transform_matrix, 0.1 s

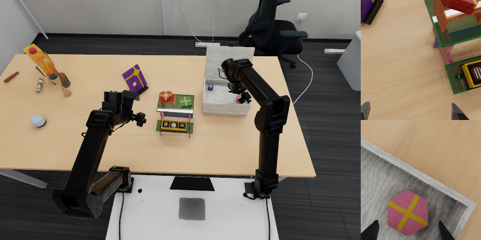R 433 -238 118, 19 -39 -90, -89 -45 1, 51. L 263 259 192, 61 -20 -76, -32 -95 -1, 70. Camera -189 31 905, 51 3 -86, 4 -100 -2
right matrix: 0.411 -0.892 0.187 0.433 -0.803 -0.452 -0.388 -0.238 0.431 0.009 -0.902 0.118; gripper: 0.051
left matrix: 0.720 -0.324 0.614 0.263 -0.251 -0.946 -0.204 0.259 0.647 -0.007 -0.763 0.192; gripper: 0.070

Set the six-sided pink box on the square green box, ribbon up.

right matrix: 0.417 -0.888 0.193 0.436 -0.801 -0.460 -0.384 -0.241 0.430 0.006 -0.903 0.112; gripper: 0.050
left matrix: 0.721 -0.323 0.613 0.263 -0.250 -0.946 -0.205 0.259 0.646 -0.006 -0.763 0.192; gripper: 0.071
